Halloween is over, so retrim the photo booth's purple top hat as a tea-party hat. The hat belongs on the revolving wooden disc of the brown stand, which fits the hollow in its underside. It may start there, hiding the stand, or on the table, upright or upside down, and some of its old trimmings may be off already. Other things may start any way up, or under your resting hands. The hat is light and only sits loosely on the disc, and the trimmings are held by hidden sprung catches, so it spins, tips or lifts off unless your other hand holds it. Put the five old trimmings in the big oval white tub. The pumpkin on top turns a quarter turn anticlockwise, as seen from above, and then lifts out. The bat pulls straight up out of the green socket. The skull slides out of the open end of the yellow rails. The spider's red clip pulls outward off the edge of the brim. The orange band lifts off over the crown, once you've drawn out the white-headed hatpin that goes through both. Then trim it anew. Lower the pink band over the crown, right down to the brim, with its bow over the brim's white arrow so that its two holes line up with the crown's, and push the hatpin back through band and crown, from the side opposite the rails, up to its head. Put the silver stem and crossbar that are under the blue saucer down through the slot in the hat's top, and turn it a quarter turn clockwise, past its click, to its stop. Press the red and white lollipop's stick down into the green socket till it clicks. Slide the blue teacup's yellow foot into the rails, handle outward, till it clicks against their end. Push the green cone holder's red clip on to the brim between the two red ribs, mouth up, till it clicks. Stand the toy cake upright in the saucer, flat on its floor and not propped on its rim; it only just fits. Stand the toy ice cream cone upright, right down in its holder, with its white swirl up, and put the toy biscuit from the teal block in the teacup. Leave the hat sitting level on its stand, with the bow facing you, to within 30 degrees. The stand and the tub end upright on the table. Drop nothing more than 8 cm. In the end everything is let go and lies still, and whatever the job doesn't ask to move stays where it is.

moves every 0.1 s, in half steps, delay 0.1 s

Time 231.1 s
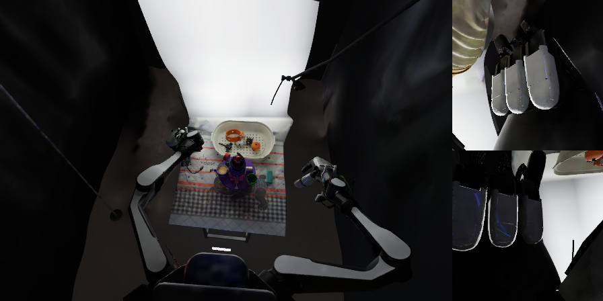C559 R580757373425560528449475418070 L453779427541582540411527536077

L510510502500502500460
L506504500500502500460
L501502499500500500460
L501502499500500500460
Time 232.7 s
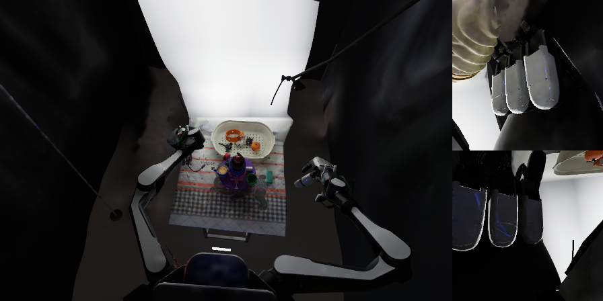C559 R580757373425560528449475418070 L455776427542582539411528536045

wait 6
L521494493497514508490
L543488483494530514490
L561454494503544514490
L569426505514552511490
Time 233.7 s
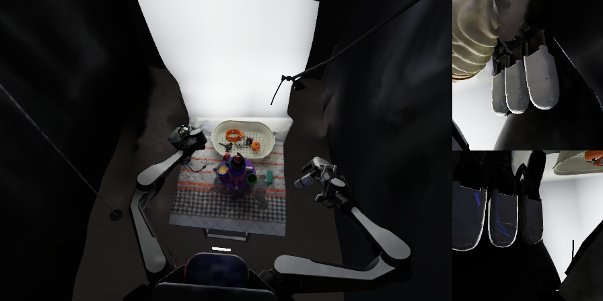C559 R580757373425560528449475418070 L456775426539585534413523543045

L565402515523552509490
L552396513525546509490
L558398505525546512490
L567402496524550513490
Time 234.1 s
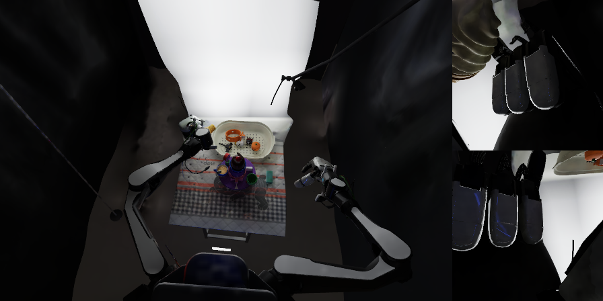C559 R580757373425560528449475418070 L470756428543585530434507575045

L581412485522552517490
L587418477521552521490
L589432466518552527490
L592440460517550531490
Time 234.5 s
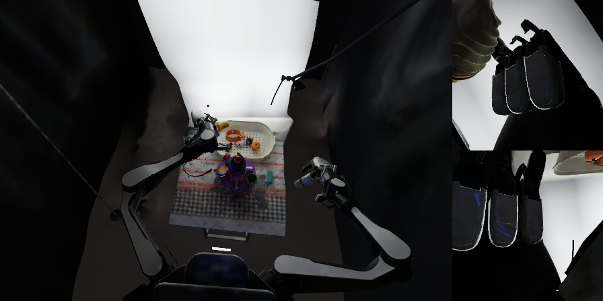C559 R580757373425560528449475418070 L483740425539588528464487592045

L592450454515548536490
L597456450517546537490
L595464446515544538490
L591472442515542541490
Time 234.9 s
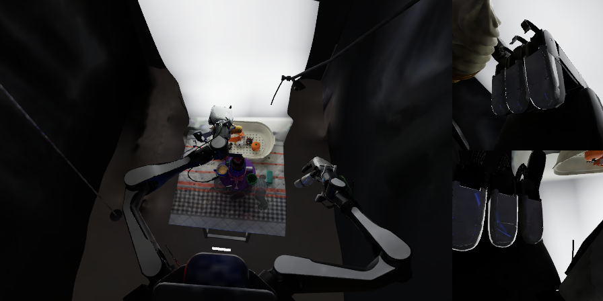C559 R580757373425560528449475418070 L497730418523593528498472596045

L585476439517540543490
L583480436517538545490
L578486434518536547490
L576490431516534548490
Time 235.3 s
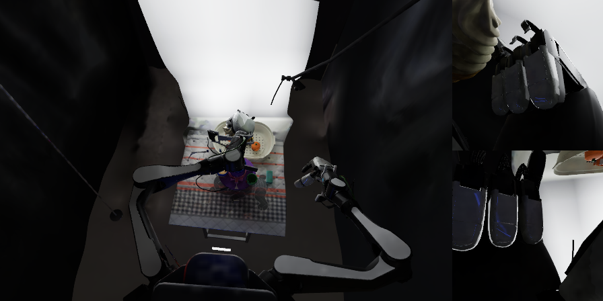C559 R580757373425560528449475418070 L510725408500593536532466588045

L569496427516532548490
L564502426516530548490
L557504424516528551490
L553508423516524551490
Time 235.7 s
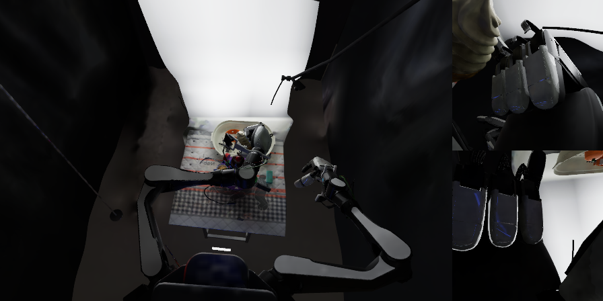C559 R580757373425560528449475418070 L519722397476583550559472576045

L545512423515522550490
L539516423514520548490
L529520430511516543490
L520522435510514538490
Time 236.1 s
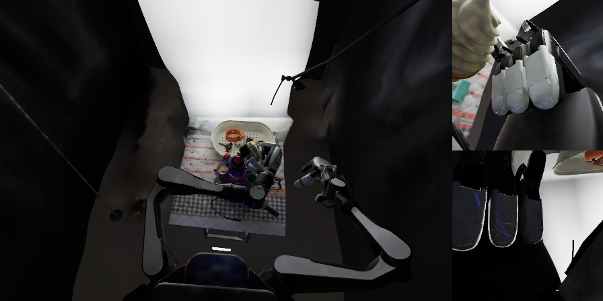C559 R580757373425560528449475418070 L525723386458567562574486566045

L510532448508510531490
L506544458505506526490
L505558473503504514490
L504568484
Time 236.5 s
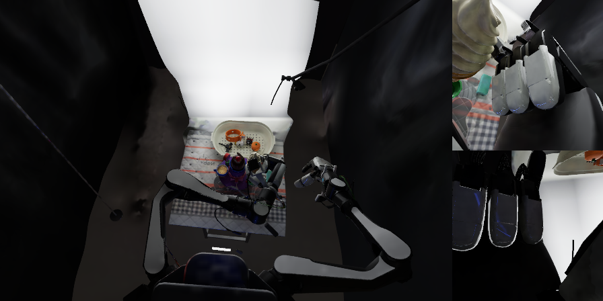C559 R580757373425560528449475418070 L526729376448551569580500560045

L503546494
L503522497
L503504500
hold
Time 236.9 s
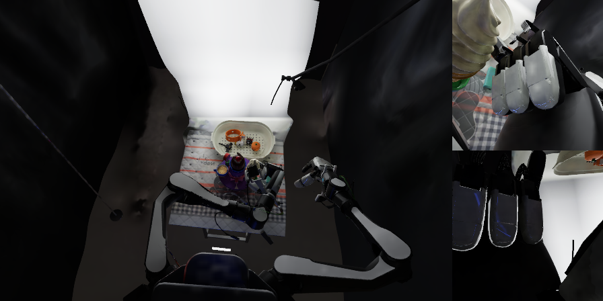C559 R580757373425560528449475418070 L526737374448551569580501560045

L504500499
L504500499
L503500497
hold
hold
hold
L504500499
L504500499
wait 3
L501506501501500501490
L503512503504500501490
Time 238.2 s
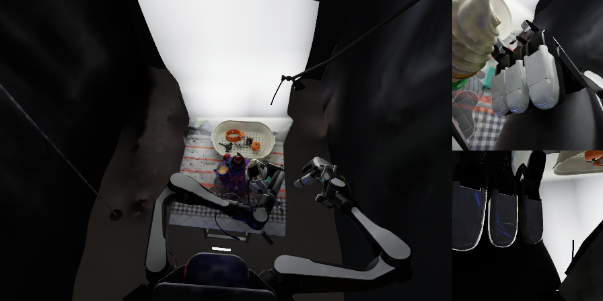C559 R580757373425560528449475418070 L527736374448551569580501559045

L501520501
L500528500
L499532499
L499532499
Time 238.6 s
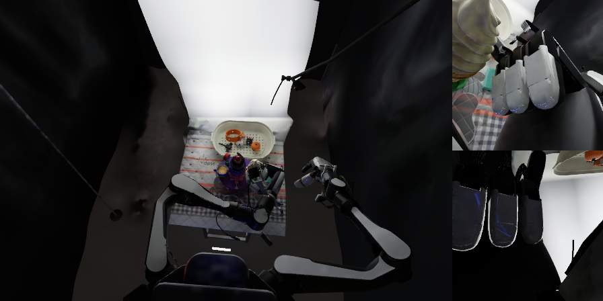C559 R580757373425560528449475418070 L527739375448549570581500559045

L499528499
L500524497
L500520500
L500518500
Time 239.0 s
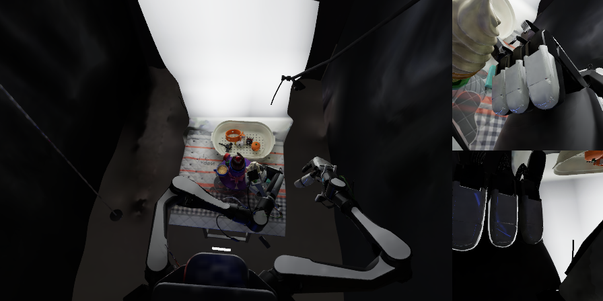C559 R580757373425560528449475418070 L527743375448549570580500559045

L499516499
L500516497
L500518497
L499516499
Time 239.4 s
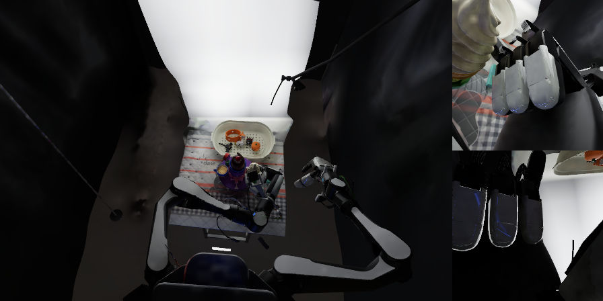C559 R580757373425560528449475418070 L527745375448549570580500559045

L499512499
L500506500
hold
hold
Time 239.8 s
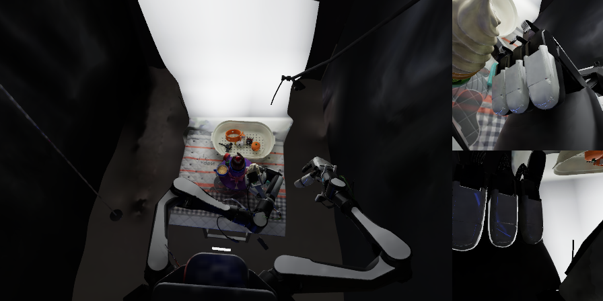C559 R580757373425560528449475418070 L527747375448549570580500559045

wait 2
L499502499500500500534
L500502500500500500534
L500500500500500500527
L499502499500500500516
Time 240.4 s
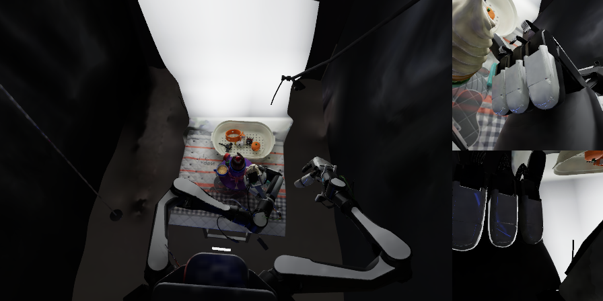C559 R580757373425560528449475418070 L527747375448548570581500559058

L499502499500500500510
L499502499500500500507
L499502499499500501506
L499504499499500501506
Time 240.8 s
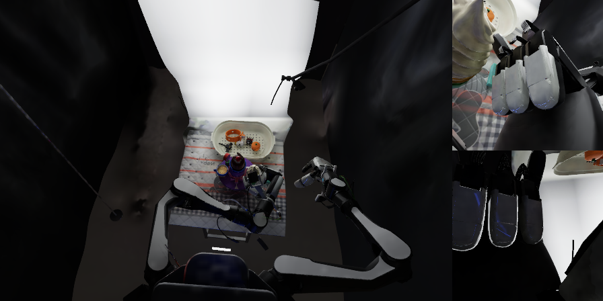C559 R580757373425560528449475418070 L527747375448548571581500559066

L500502500499500499505
L510492485499500499505
L520480469499500501505
L533474456499500501505
L539468454
L543466450
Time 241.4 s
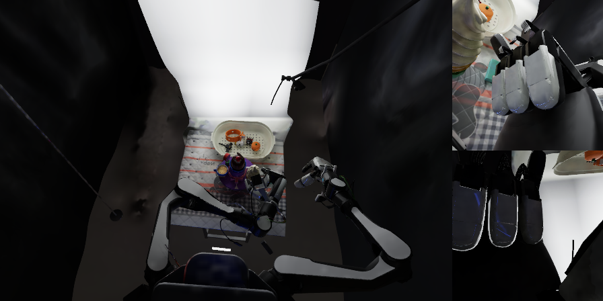C559 R580757373425560528449475418070 L530744370447548570580501560067

L542464448
L527476465
L516490482
L503500494
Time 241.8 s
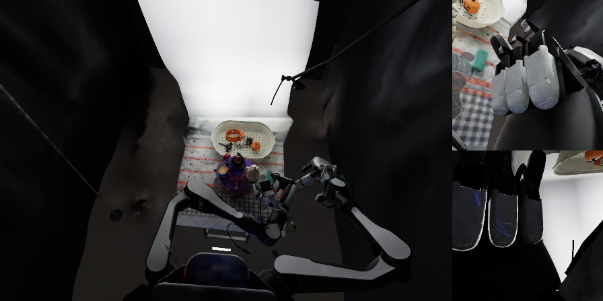C559 R580757373425560528449475418070 L537738362449548571581500559067

hold
hold
hold
hold
hold
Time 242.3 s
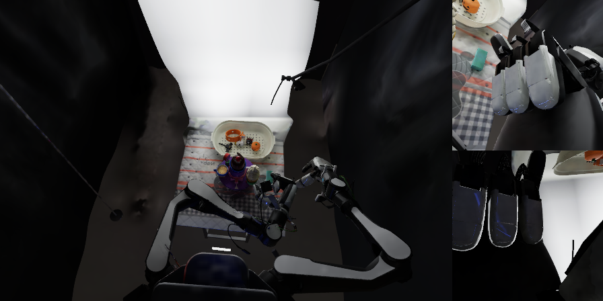C559 R580757373425560528449475418070 L537738362448548571581500559067

hold
hold
hold
hold
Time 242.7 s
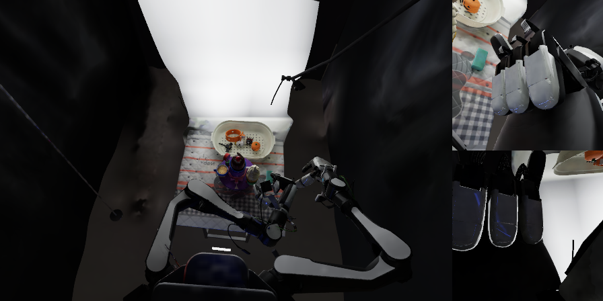C559 R580757373425560528449475418070 L537738362448549570581500559067

hold
hold
hold
hold
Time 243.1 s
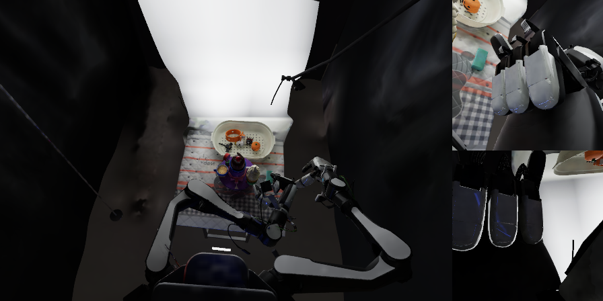C559 R580757373425560528449475418070 L537738362448549570581500559067

hold
hold
hold
hold
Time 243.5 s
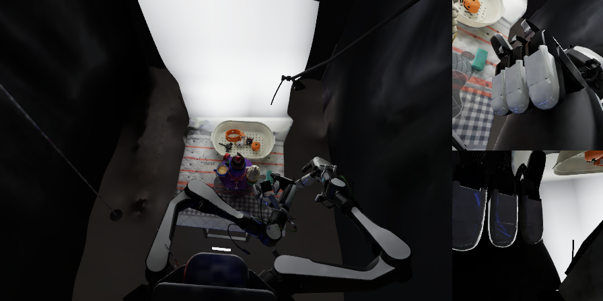C559 R580757373425560528449475418070 L537738362448549570581500559067

done
